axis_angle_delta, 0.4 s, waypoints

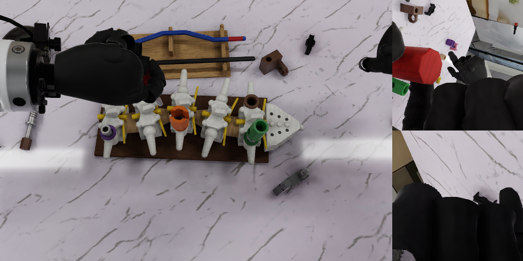R 495 -343 102, 7 -15 -99, -78 -63 4, 43, tips -26 -113 211, -14 -166 206, -24 -125 103, -9 -127 94, 10 -120 89. L 429 86 231, 52 -26 -81, -10 -96 24, 19, tips -1 146 194, 2 164 186, -15 136 94, 0 135 82, 16 127 79. Camera 151 -2 700, 35 2 -93, 0 -100 -2

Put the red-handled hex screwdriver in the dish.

right position: 4.9 -9.0 -2.8; rotation: 0.00 -0.07 -1.00 29.1; gripper: 4.5; thumb: 0.0 0.0 0.0; index: 0.1 0.1 0.0
left position: 1.8 7.7 -4.0; rotation: -0.37 0.43 0.82 40.2; gripper: 0.1; thumb: 0.0 0.0 0.0; index: 0.0 0.0 0.0
